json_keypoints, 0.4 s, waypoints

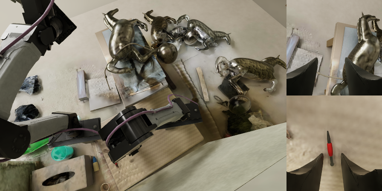R -96 0 45, 19 10 -98, 50 -87 1, 30. L 347 170 482, 84 10 -54, 35 -85 39, 47. Camera -165 -44 946, 37 -6 -93, -16 -99 0
{"right": {"points": [-119.5, -12.1, 161.7, -108.8, 21.5, 44.3, -83.7, -22.2, 44.8]}, "left": {"points": [246.7, 158.9, 546.2, 358.7, 142.0, 494.5, 335.3, 199.0, 468.5]}}

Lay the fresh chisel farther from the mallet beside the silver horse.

{"right": {"points": [-122.4, 0.2, 202.0, -110.9, 33.4, 84.4, -86.0, -11.3, 85.3]}, "left": {"points": [246.7, 158.8, 547.1, 358.8, 141.5, 495.4, 335.2, 199.2, 469.1]}}
